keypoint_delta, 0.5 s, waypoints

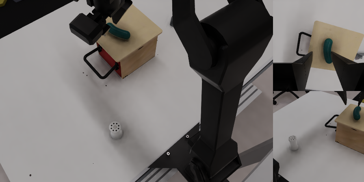R -62 425 397, -5 99 15, 59 -9 80, 41. Camera 577, 1 89 45, 100 -1 0

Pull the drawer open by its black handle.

R411568423559501543563479508
